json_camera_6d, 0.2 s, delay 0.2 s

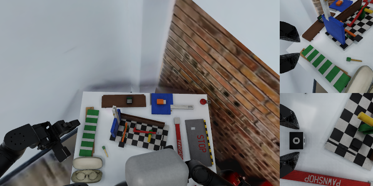R 142 405 1152, -9 17 98, 96 -23 13, 55. L -318 163 1042, 29 -1 96, -77 59 24, 25. Camera 1248, 2 -41 -91
{"right": {"position": [0.142, 0.405, 1.152], "rotation": [-0.247, -0.959, 0.141, 0.965, -0.230, 0.127], "gripper": 0.055}, "left": {"position": [-0.318, 0.163, 1.042], "rotation": [0.570, 0.804, -0.169, -0.767, 0.594, 0.242], "gripper": 0.025}}

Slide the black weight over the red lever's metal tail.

{"right": {"position": [0.141, 0.406, 1.159], "rotation": [-0.248, -0.958, 0.142, 0.965, -0.231, 0.127], "gripper": 0.056}, "left": {"position": [-0.318, 0.163, 1.042], "rotation": [0.570, 0.804, -0.169, -0.767, 0.594, 0.241], "gripper": 0.026}}
